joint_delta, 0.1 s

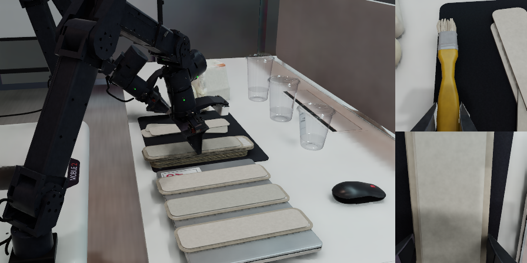R joints 46 120 94 -51 11 41, 327 3 41, 24 2 -97, 9 -100 0, 69. L joints -8 75 14 23 -7 -2, 306 282 26, 76 2 -65, -1 -100 -4, 22. Camera 143 -899 475, 19 90 -40, 98 -21 0

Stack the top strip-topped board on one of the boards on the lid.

R500500500500500500494 L496495507531517499478
